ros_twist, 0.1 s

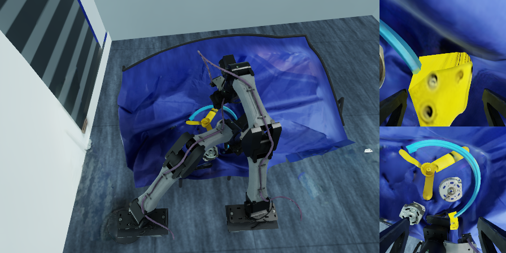R 435 -137 227, 19 8 -98, 46 -89 2, 75. L 321 -208 36, 17 -28 -95, -85 -53 0, 81. Camera -129 33 992, 51 -2 -86, -5 -100 -1

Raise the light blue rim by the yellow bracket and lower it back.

right_twist: {linear: {x: 0.000, y: 0.000, z: 0.000}, angular: {x: 0.00, y: 0.00, z: 0.00}}
right_gripper: {position: 0.074}
left_twist: {linear: {x: -0.001, y: 0.001, z: -0.014}, angular: {x: 0.00, y: 0.00, z: 0.00}}
left_gripper: {position: 0.080}
